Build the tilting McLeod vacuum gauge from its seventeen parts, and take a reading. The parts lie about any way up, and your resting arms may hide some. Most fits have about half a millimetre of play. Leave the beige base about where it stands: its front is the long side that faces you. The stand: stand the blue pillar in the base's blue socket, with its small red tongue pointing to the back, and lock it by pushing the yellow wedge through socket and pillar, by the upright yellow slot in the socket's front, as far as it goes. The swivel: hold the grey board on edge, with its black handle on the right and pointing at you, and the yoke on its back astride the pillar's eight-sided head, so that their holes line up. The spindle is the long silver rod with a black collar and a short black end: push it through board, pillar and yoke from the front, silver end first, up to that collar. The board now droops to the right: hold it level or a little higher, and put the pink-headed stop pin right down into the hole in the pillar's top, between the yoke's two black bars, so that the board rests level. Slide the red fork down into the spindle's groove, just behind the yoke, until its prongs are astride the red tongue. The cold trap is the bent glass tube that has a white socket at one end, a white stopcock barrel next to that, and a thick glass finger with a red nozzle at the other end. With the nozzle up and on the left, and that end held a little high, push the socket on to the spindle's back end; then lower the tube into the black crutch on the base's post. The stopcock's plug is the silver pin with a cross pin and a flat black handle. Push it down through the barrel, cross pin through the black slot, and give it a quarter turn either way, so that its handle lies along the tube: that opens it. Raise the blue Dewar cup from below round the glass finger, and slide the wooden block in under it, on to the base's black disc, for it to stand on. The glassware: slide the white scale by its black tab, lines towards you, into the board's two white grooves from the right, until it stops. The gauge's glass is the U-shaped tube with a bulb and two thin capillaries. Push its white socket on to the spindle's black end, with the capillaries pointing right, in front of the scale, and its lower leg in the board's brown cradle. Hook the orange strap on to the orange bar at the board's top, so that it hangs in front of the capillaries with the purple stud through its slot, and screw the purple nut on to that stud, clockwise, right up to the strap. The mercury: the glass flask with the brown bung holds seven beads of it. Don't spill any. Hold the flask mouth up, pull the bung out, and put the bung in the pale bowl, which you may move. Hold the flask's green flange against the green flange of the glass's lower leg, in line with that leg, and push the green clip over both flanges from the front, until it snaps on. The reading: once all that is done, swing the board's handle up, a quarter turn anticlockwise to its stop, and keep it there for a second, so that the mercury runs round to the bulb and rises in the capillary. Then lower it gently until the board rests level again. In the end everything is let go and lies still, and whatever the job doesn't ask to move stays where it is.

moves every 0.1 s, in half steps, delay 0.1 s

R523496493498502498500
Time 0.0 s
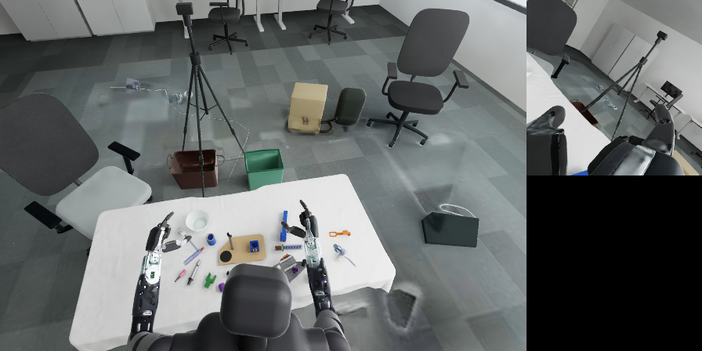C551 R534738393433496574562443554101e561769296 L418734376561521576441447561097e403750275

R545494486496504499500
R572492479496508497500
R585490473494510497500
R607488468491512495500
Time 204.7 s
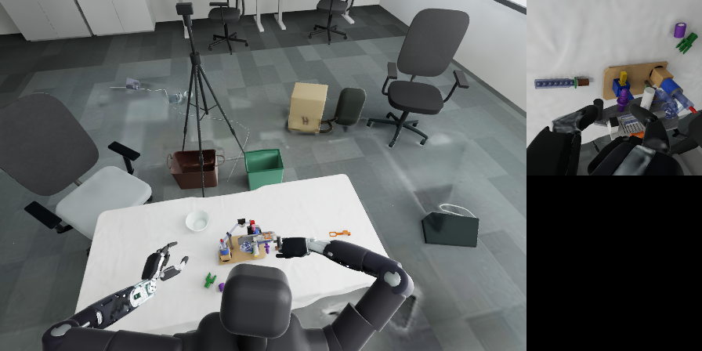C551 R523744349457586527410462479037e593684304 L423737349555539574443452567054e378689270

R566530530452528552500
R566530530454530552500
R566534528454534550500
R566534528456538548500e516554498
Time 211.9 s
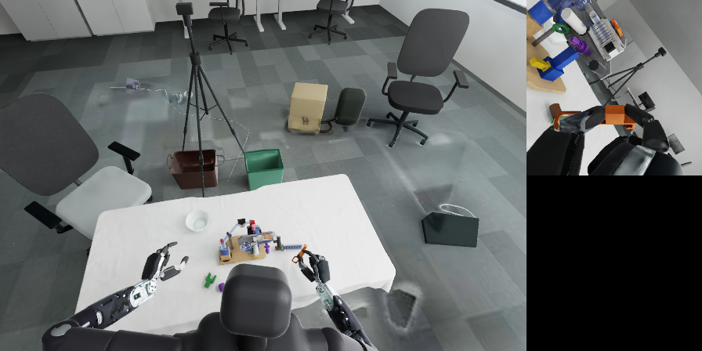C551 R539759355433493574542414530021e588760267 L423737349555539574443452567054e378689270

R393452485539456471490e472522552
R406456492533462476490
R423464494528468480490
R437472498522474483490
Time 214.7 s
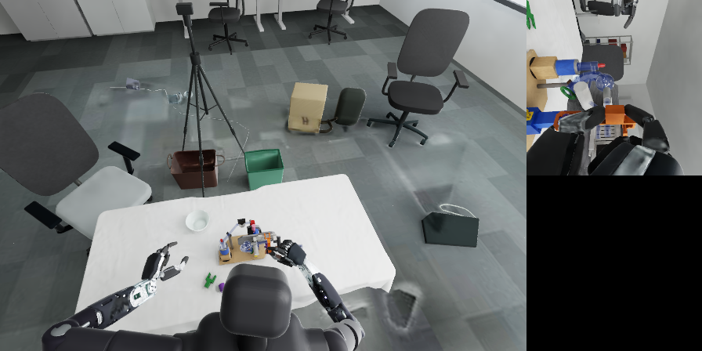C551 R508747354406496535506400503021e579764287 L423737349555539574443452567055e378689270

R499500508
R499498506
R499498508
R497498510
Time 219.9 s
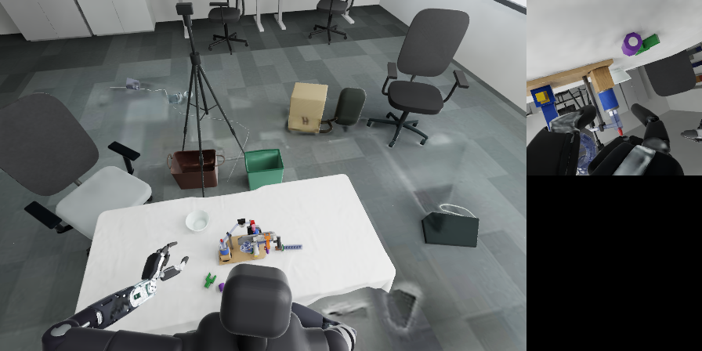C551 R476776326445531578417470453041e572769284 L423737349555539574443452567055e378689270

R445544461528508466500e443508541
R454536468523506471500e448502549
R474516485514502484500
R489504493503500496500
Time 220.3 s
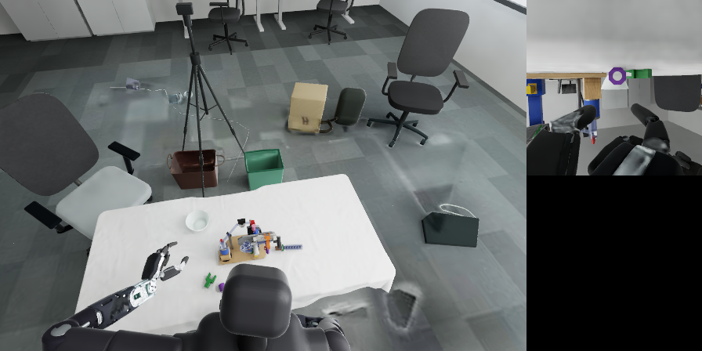C551 R465784318457527586410498456041e561772289 L423737349555539574443452567055e378689270

R500502502
hold
hold
R494512515
R485522528
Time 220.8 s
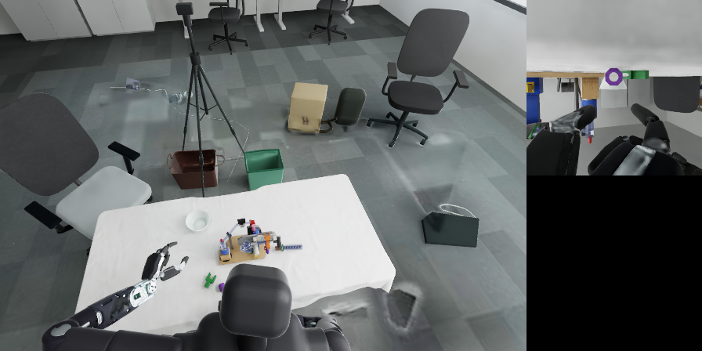C551 R464785318457527586410500456041e559772291 L423737349555539574443452567055e378689270

R482530536e481488543
R481532539e478482553
R482526536
R485522528
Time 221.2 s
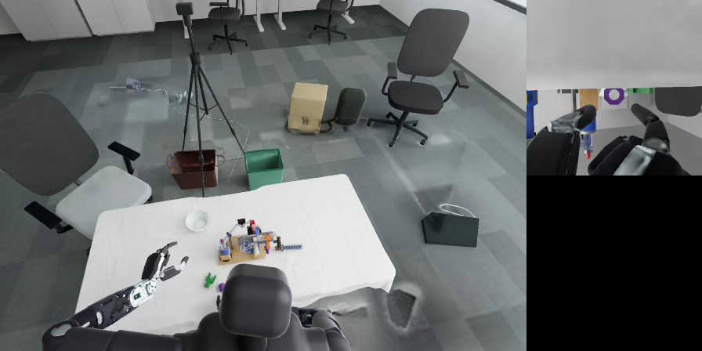C551 R461791325458527586410500456041e556770297 L423737349555539574443452567055e378689270

R489518522e484484534
R490514519e487480540
R492508515
R495508511
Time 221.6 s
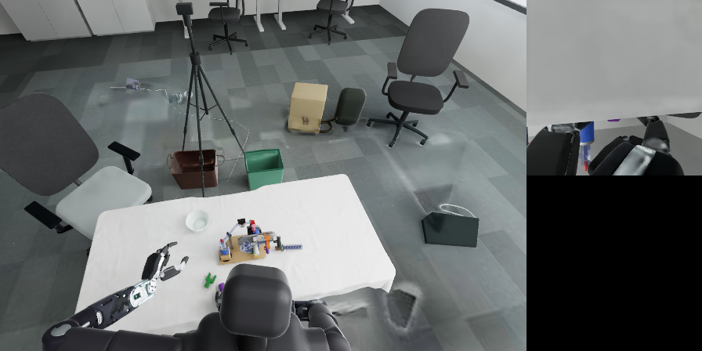C551 R459795329458527586410500456041e553767303 L423737349555539574443452567055e378689270

R497504504500500500460e494490517
R498500502500500500460e496490517
R500498502502498500478
R502500500500500500479
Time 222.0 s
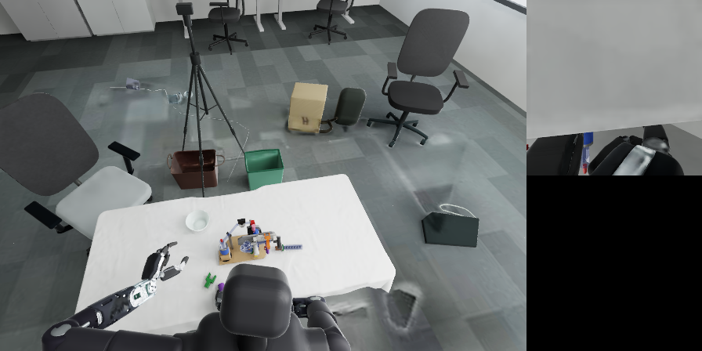C551 R458795330457527586410500456026e552766305 L423737349555539574443452567055e378689270

R500500500500500500479
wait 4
R500486500
R500470500
R511462507500502500490
R519464510502504498490e517478526
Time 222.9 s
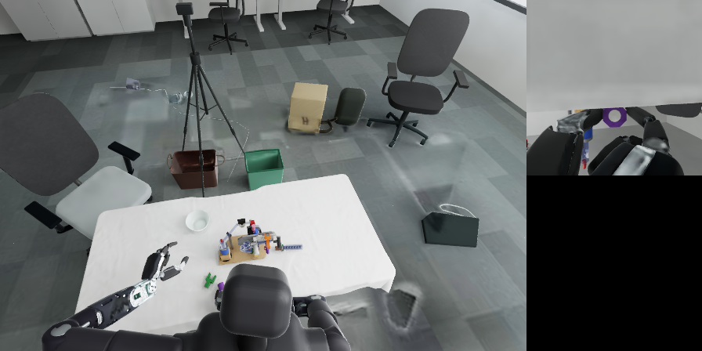C551 R458792330457527586410500455026e553765306 L423737349555539574443452567055e378689270

R538468515503506496490e530472529
R549468520505508493490
R568466528503512492490
R578458531503512492490
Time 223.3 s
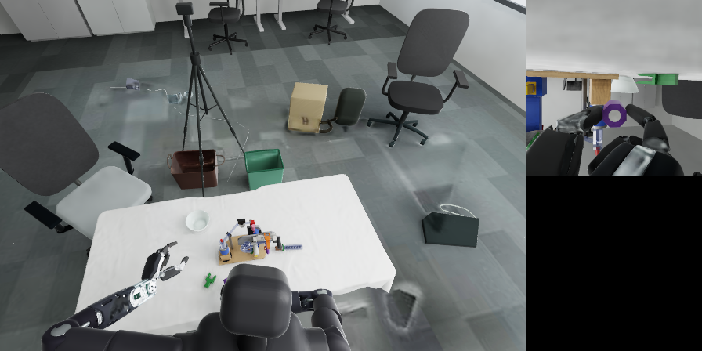C551 R467785333463527589408504460026e560760310 L423737349555539574443452567055e378689270

R593452537507516489490
R600446540506518487490
R600448540505516489490
R596448538507516489490
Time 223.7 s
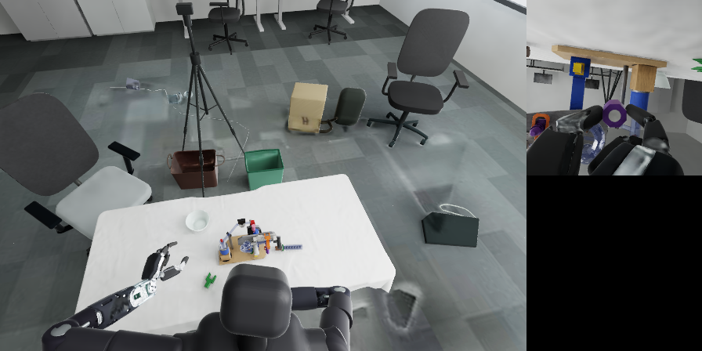C551 R485775340475527593405513470026e574754310 L423737349555539574443452567055e378689270

R585456534507514489490e562468476
R572460529505512491490e551474473
R559472521501510494490
R548476516501508496490
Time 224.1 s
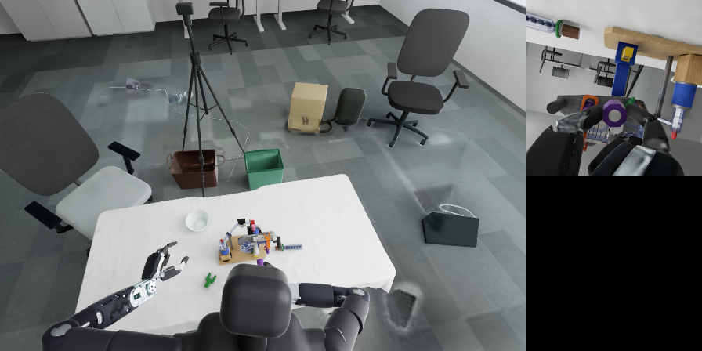C551 R501767346485525596404520480026e586746306 L423737349555539574443452567055e378689270

R538482513503506496490
R530484510501504496490
R515492506
R504496503e503506492
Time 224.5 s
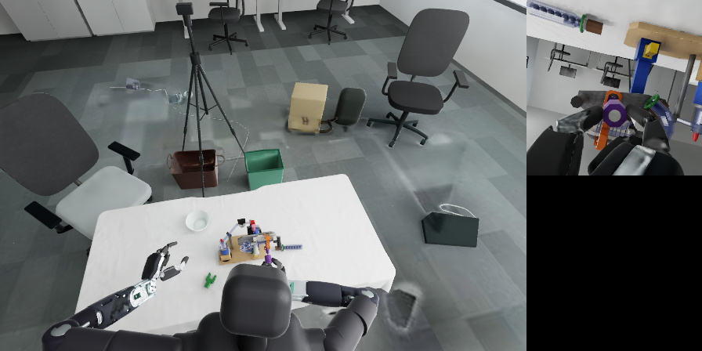C551 R508763349489525596404523483026e590742304 L423737349555539574443452567055e378689270

Re499508494
hold
hold
hold
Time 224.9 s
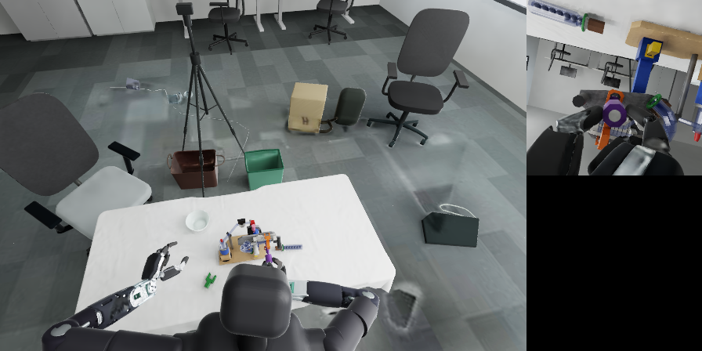C551 R508763349490525596404523484026e591743304 L423737349555539574443452567055e378689270

hold
R500502502502500500490
R499502506
R497502508
R499500506
R499500508
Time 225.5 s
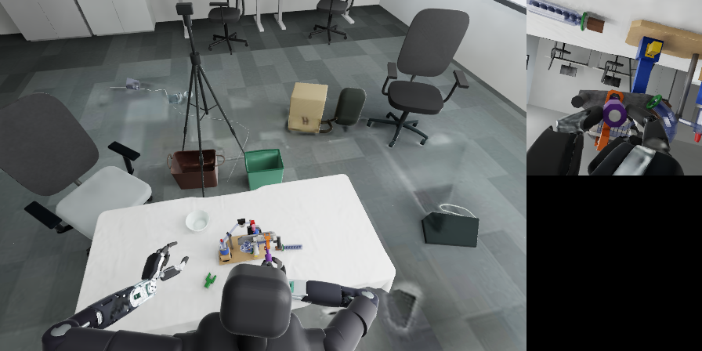C551 R508763350489524596404523484026e590743304 L423737349555539574443452567055e378689270

R499500510e496510497
R498498512e494512497
R500500512
R500500512
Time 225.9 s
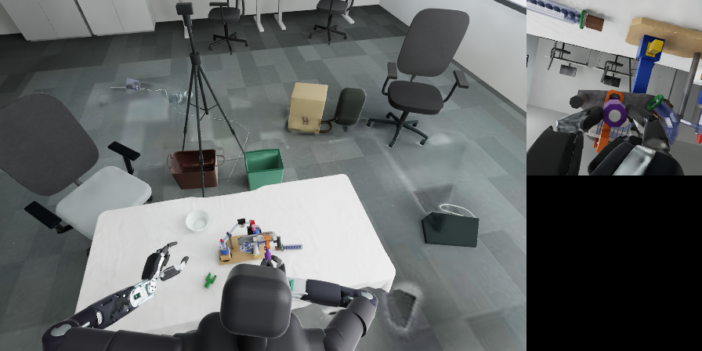C551 R508763352489524596404523484026e589744304 L423737349555539574443452567055e378689270

R499500510
R499500508
R499500508
R499498510
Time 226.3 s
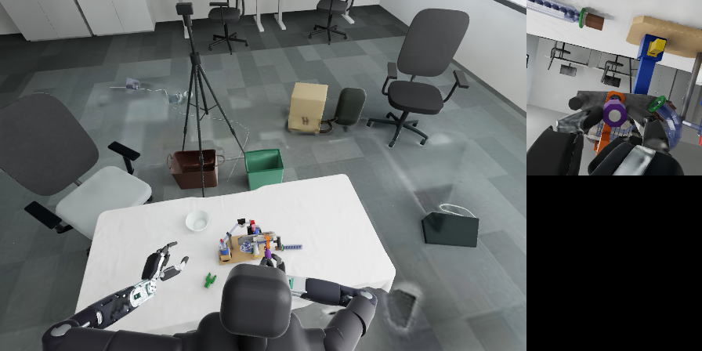C551 R508763353489524596404523484026e589744304 L423737349555539574443452567055e378689270

R497498510
R500500500
R500500500
R502498500
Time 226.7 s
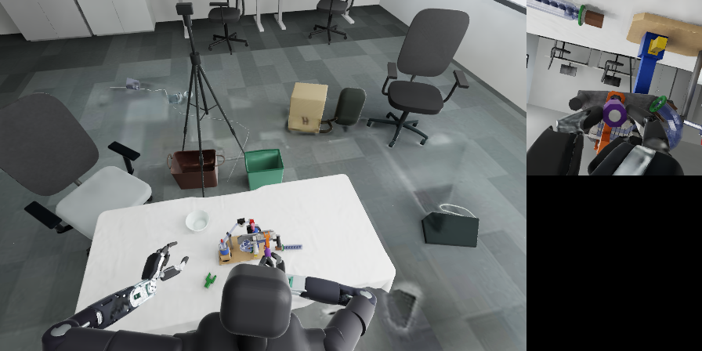C551 R507763354489524596404523484026e589744305 L423737349555539574443452567055e378689270

hold
hold
hold
hold
R500498502498498512490
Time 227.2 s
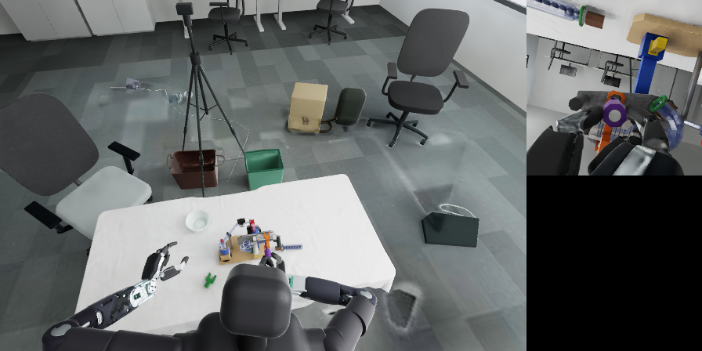C551 R508763354490524596404523484026e589744304 L423737349555539574443452567055e378689270

R500496502495498527490
R504500501492500533490
R502504504492500535490
R501506508492500535490
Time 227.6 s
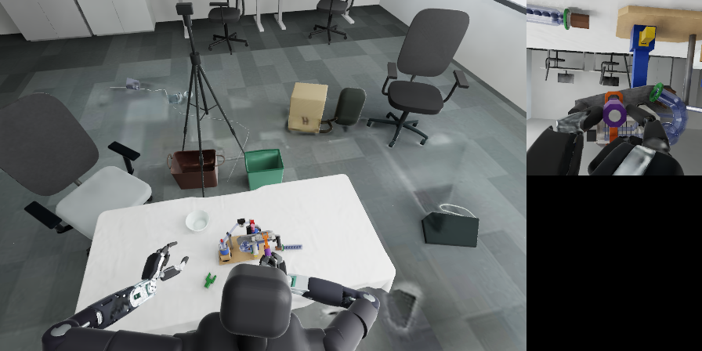C551 R507762354483525595402503482026e591745301 L423737349555539574443452567055e378689270

R501506506492500535490
R502504502494500535490
R502504500493500537490
R502504502493502537490
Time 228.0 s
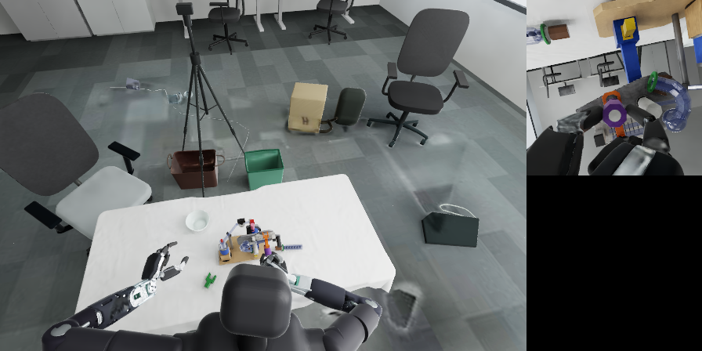C551 R507762355475524594405476481026e592747297 L423737349555539574443452567055e378689270

R500504502492502535490
R500504500492500535490
R500504500493500537490
R500504504493500537490
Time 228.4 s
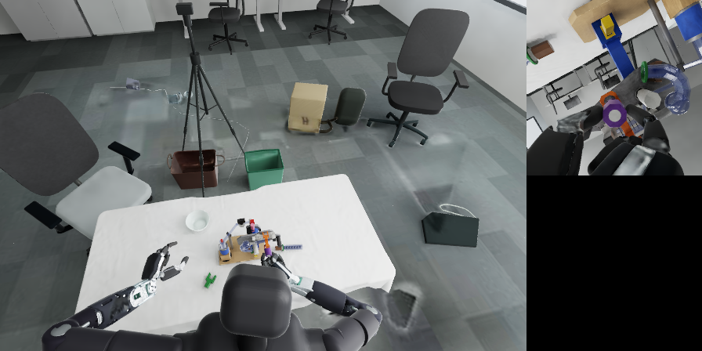C551 R507762355469521593415450483026e591751293 L423737349555539574443452567055e378689270

R500504504493500537490
R500504502492502535490
R500506502492502535490
R500504502495500537490
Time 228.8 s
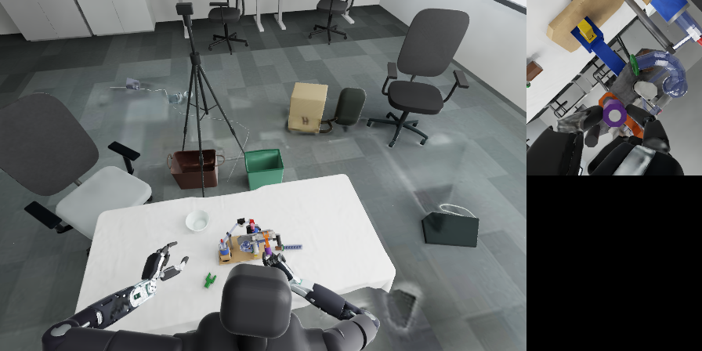C551 R507762356464516592432429485026e589755289 L423737349555539574443452567055e378689270

R500504500493500537490
R500504500493502537490
R500504500493502537490
R500504500493500537490
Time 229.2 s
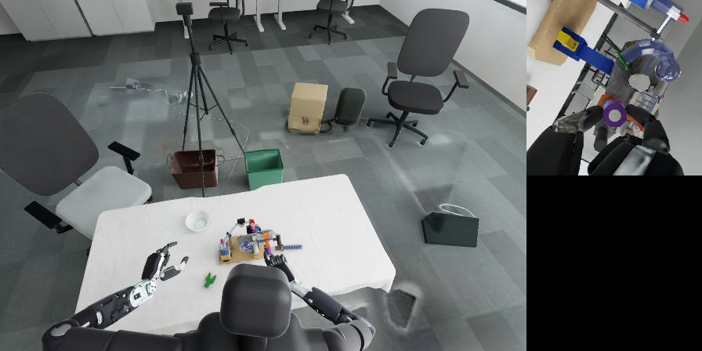C551 R507761356460509591454412488026e586760285 L423737349555539574443452567055e378689270

R500504502492500535490
R500504502492500535490
R500504500493500537490
R500504500493500537490
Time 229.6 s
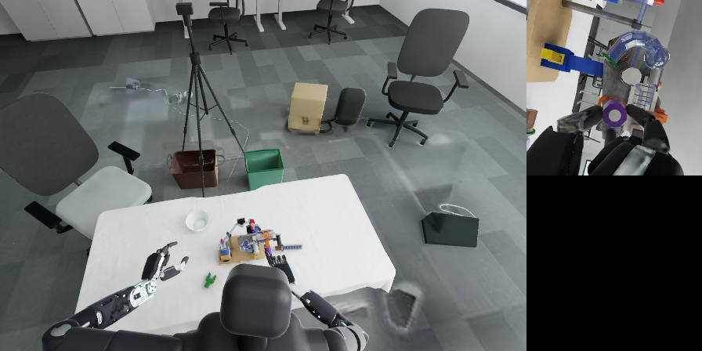C551 R507761356458502591479402493026e580765281 L423737349555539574443452567055e378689270

R500504500493500537490
R500504500493500537490
R500504500493502537490
R500504500492500535490
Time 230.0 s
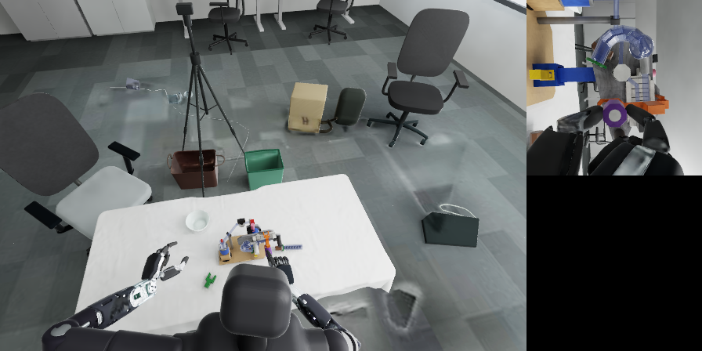C551 R507761356458494590507400497026e573770277 L423737349555539574443452567055e378689270

R498504500493500537490e445526467
R500502502493500537490e437526462
R500504500491502537490
R500504500491502537490
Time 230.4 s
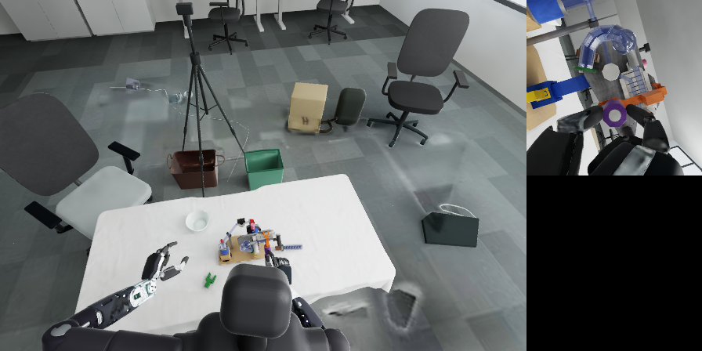C551 R507761356460487591533406502026e563774271 L423737349555539574443452567055e378689270

R498504500493500537490
R500504500493500537490e432512468
R500504500493500537490e423510463
R500504500491500537490
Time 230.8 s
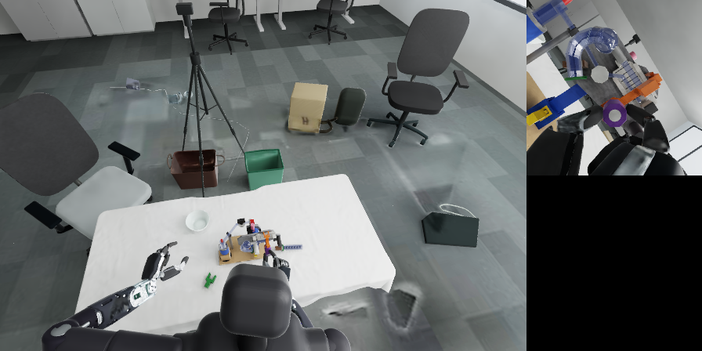C551 R507761356464481591557418506026e553777267 L423737349555539574443452567055e378689270

R500502502493500537490
R498502500497500521490e458500485
Re472500487
R500504500
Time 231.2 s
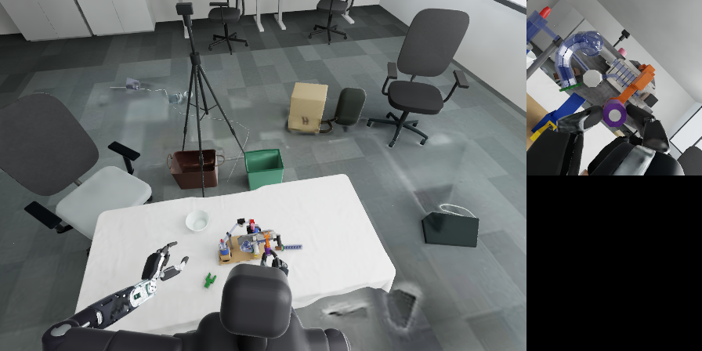C551 R507761356467477592572431508026e544777263 L423737349555539574443452567055e378689270

hold
R500500500
hold
hold
hold
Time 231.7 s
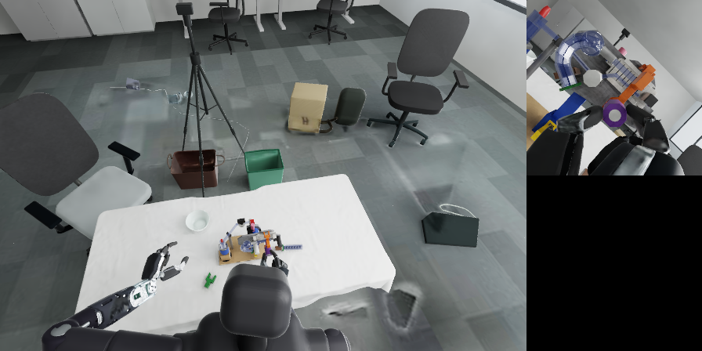C551 R507761356467478592572431509026e543777262 L423737349555539574443452567055e378689270

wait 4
R500500500502500500524
R500500500502500500524
R500500500500500500519
R500500500500500500506
hold
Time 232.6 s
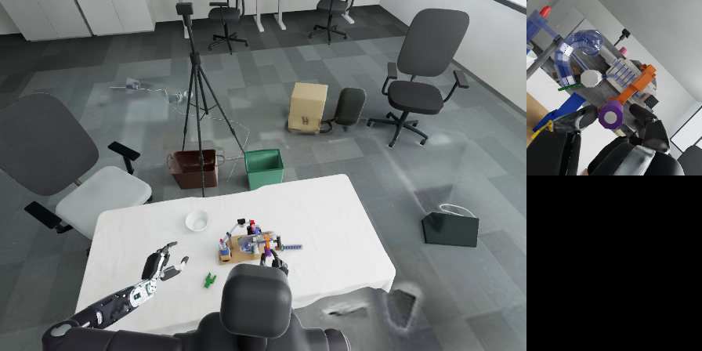C551 R507761356467478592572431509037e543777262 L423737349555539574443452567055e378689270

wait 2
R498500498
R496502499498496500500
R496504499503498457500e511500493
R498504498511500414500e544498500
R506506501516504401500
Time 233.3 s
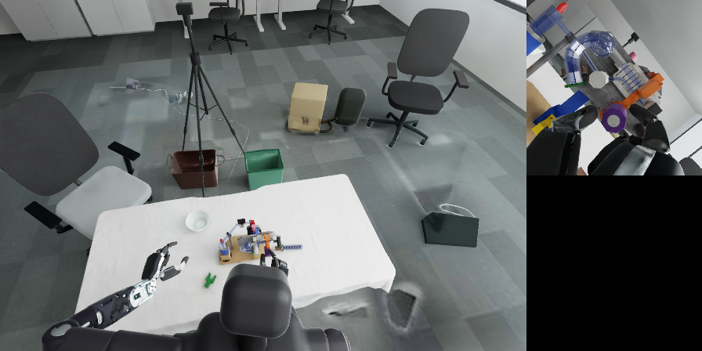C551 R506761356462484591555417508037e546777263 L423737349555539574443452567055e378689270

R504504500518502401500
R502502500518500401500
R502502500516500401500
R504500500518500401500
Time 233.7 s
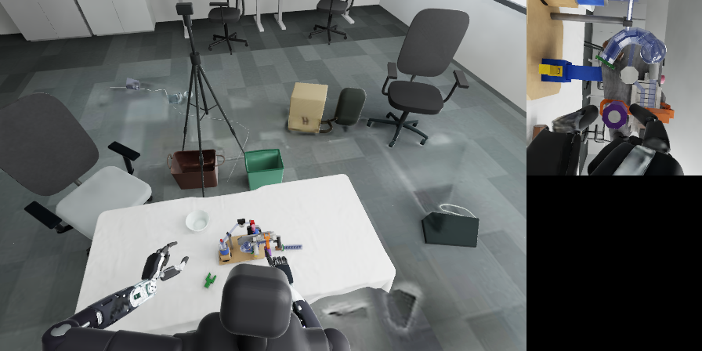C551 R506763356458504591484401497037e562774267 L423737349555539574443452567055e378689270

R504498500518500401500
R504496500518500401500
R502496500518500401500
R502496502518500401500
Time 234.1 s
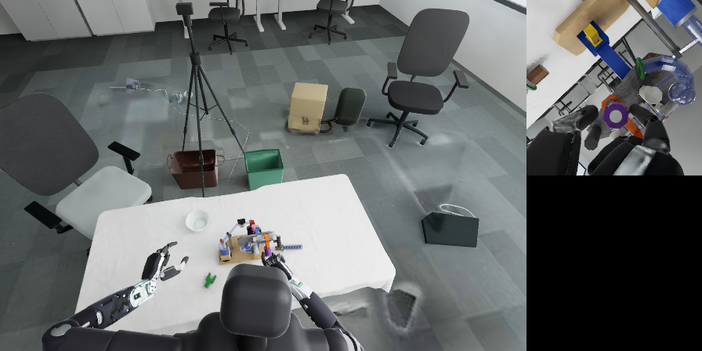C551 R507764356469521593422439487037e577768276 L423737349555539574443452567055e378689270

R502492502520498403500
R502490502520498403500
R502492502518500401500e514448595
R500490502518500401500e500444601
